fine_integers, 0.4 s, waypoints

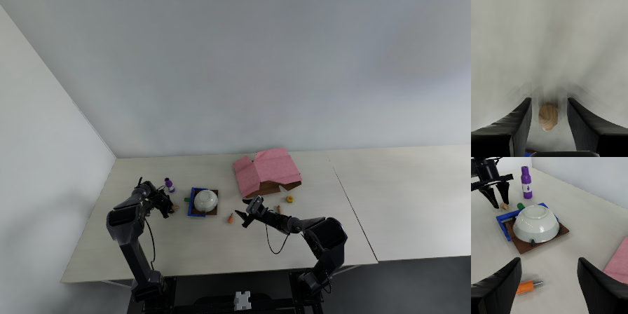R 318 -49 127, 54 74 -40, 81 -59 1, 60. L 371 328 20, 5 -26 -96, 94 34 -4, 38. Camera -76 10 987, 64 -4 -77, -4 -100 2
31775,-4891,12697,-20297,-10440,-13407,5968,37080,32834,1985,16877,24072,-2769,3783

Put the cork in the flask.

31785,-4892,12720,-20285,-10440,-13432,5948,37131,32236,2013,15116,21051,-5004,3850
